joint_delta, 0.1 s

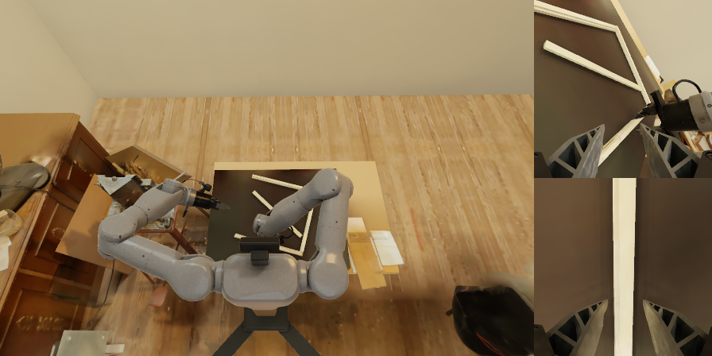R joints 16 -79 -44 -123 -52 -38 32, 211 -23 86, -2 -1 -100, -96 28 2, 32. L joints -25 -23 58 -96 -99 29 -55, 336 162 215, -6 -86 -51, -52 -41 75, 33. Camera -155 -25 1392, 48 1 -88, 0 -100 -1

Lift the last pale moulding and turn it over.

R582534544453559459494501 L500500500500500500500501
